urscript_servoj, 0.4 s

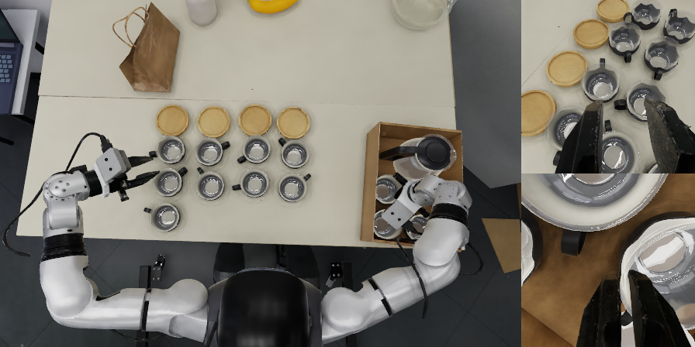R joints -83 -77 110 46 -16 -62 33, 241 -339 45, 0 0 -100, 65 76 0, 4. L joints -53 105 -54 15 -74 2 -74, 274 248 212, 41 -72 -56, -87 -49 1, 26. Camera 142 1 896, 18 2 -98, 3 -100 -1
servoj([-1.4555, -1.3446, 1.9195, 0.7959, -0.2871, -1.0857, 0.5795]) # right
rq_move(243) # right
servoj([-0.9255, 1.8411, -0.9418, 0.2619, -1.2964, 0.0347, -1.2902]) # left
rq_move(174) # left

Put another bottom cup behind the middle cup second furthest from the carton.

servoj([-1.5705, -1.4394, 1.9211, 0.7361, -0.2035, -1.1368, 0.7445]) # right
rq_move(255) # right
rq_move(172) # left
